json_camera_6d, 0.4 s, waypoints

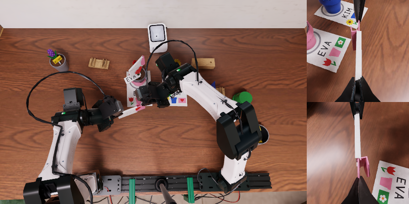R -34 10 829, -68 47 57, -37 -88 30, 1. L -132 46 813, 69 -5 72, 37 88 -29, 6. Camera 926, 3 -33 -94
{"right": {"position": [-0.034, 0.010, 0.829], "rotation": [-0.640, 0.006, -0.769, -0.367, -0.881, 0.298], "gripper": 0.001}, "left": {"position": [-0.132, 0.046, 0.813], "rotation": [0.624, -0.468, -0.625, 0.372, 0.882, -0.290], "gripper": 0.006}}

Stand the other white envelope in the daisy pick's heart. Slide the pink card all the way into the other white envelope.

{"right": {"position": [-0.046, 0.015, 0.826], "rotation": [-0.632, 0.005, -0.775, -0.368, -0.882, 0.294], "gripper": 0.000}, "left": {"position": [-0.130, 0.046, 0.812], "rotation": [0.619, -0.469, -0.629, 0.371, 0.881, -0.292], "gripper": 0.000}}
